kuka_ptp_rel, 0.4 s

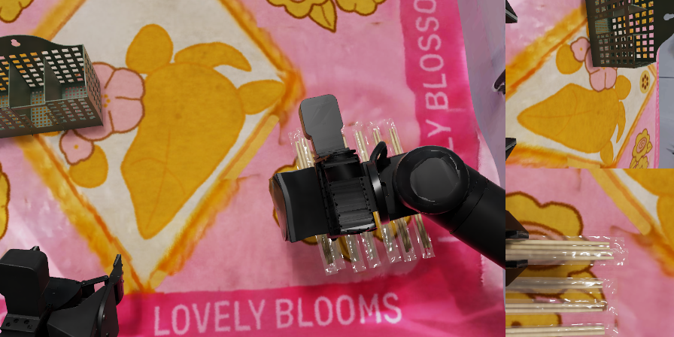R joints -52 -39 68 -98 -135 47 -76, 431 -106 32, 20 6 -98, 20 -98 -1, 20. L joints 25 11 14 -160 32 83 8, 354 229 93, 78 -13 -61, -13 -99 3, 105. Camera 206 -1 952, 29 -1 -96, -3 -100 0

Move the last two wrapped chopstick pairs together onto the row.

R: PTP_REL {A1 -0.69, A2 -1.43, A3 2.24, A4 -1.44, A5 -0.07, A6 -2.99, A7 0.47}
R: GRIP(17.3)
